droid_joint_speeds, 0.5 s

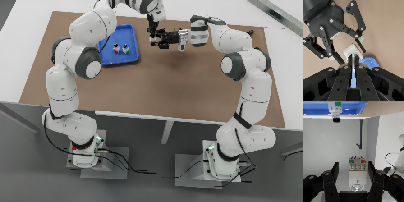R joints 3 42 20 -90 84 102 49, 581 68 160, -24 97 0, -97 -24 0, 60. L joints -15 22 -25 -79 10 99 73, 575 60 218, -1 0 -100, -94 35 1, 6. Camera -283 16 1114, 43 2 -90, 8 -100 2

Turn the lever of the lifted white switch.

[0.00, 0.00, 0.00, 0.00, 0.00, 0.00, 0.00, 0.31, 0.00, 0.00, 0.00, 0.00, 0.00, 0.00, 0.00, 1.00]
